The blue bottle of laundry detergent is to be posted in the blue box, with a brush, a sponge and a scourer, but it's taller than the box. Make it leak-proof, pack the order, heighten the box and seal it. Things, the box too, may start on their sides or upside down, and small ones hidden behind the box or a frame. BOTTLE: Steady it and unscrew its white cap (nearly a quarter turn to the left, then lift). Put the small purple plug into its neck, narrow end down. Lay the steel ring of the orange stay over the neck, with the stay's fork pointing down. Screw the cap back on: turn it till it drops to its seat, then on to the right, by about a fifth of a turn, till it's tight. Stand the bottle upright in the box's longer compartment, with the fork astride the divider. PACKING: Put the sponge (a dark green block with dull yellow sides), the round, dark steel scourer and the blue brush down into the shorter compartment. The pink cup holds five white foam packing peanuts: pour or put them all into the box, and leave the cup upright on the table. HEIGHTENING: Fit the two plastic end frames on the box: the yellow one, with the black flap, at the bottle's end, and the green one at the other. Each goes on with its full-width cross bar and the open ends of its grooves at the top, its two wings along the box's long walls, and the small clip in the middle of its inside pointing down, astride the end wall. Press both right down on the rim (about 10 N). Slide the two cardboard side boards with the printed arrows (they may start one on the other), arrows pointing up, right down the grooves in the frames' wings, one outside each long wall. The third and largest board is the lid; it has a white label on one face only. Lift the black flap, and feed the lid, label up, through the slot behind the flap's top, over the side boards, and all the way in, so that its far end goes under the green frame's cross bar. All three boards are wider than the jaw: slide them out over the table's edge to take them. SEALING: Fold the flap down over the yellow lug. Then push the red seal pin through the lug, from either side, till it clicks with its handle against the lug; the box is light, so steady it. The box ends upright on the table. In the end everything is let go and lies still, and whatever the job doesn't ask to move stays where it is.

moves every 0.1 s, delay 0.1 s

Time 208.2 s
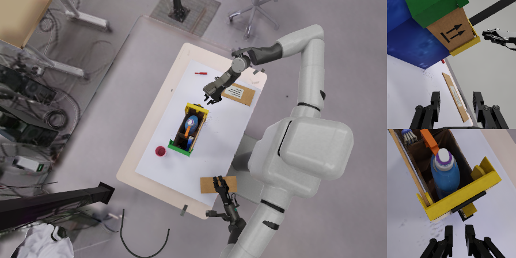C579 R516753340444575465443496582016e627695386 L532778240461497592540409514040e531710152

R523549544493528496500 L531532463496501472500e515493489
R525548544496528490500 L530529454492503475500e516480486
R527548544499528485500 L528525451489504478500
R525545543500527483500 L523519458490504483500
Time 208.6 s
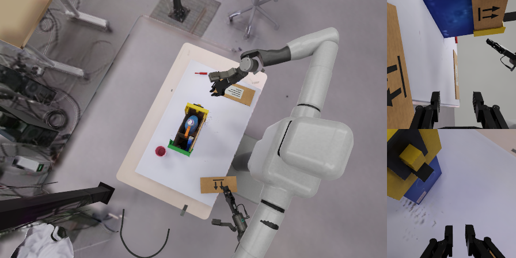C579 R526772358443581485482505598016e637695384 L544790223467519592505402522040e535707149

R526545543501526482500 L518514467492503487500
R523541541501525483500 L512509478495502491500
R522540538501524483500 L508506486497502495500
R517533532501520486500e486516503 L504503494
